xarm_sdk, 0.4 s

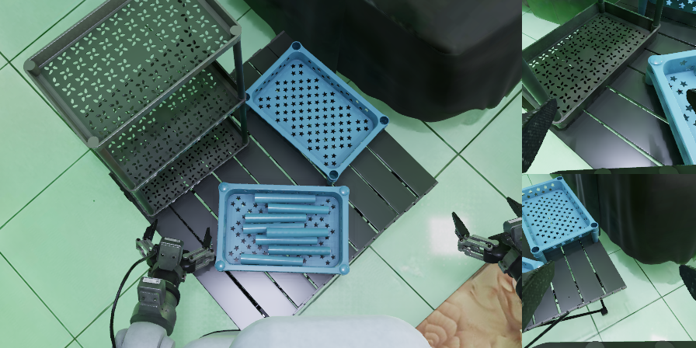R 301 -337 280, 78 21 -59, 27 -96 0, 100. L 298 201 122, 80 -12 -59, -16 -99 0, 100. Camera 103 47 1340, 24 0 -97, -1 -100 0
right.set_servo_cartesian([300.9, -336.6, 280.5, 179.5, -53.9, 16.0])
right.set_gripper_position(850)
left.set_servo_cartesian([298.0, 201.0, 122.4, -179.7, -53.6, -9.2])
left.set_gripper_position(850)

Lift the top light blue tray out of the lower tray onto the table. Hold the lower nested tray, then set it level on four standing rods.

right.set_servo_cartesian([301.3, -319.4, 268.0, 180.9, -51.2, 13.2])
right.set_gripper_position(416)
left.set_servo_cartesian([278.3, 193.2, 117.7, -180.5, -55.0, -14.9])
left.set_gripper_position(420)
